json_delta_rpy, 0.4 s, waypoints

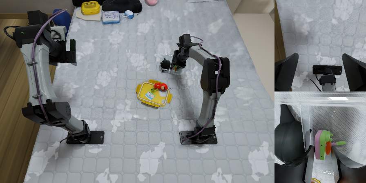R 462 -227 44, 38 9 -92, -20 -97 -17, 33. L 279 362 313, 46 2 -89, 2 -100 -1, 87. Camera -169 36 889, 46 -1 -89, 0 -100 1

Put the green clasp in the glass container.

{"right": {"position": {"x": -9.8, "y": 10.2, "z": 73.0}, "rotation": {"roll": -1.1, "pitch": -1.2, "yaw": -0.5}, "grip": 0.37}, "left": {"position": {"x": -0.1, "y": -0.1, "z": 0.1}}}
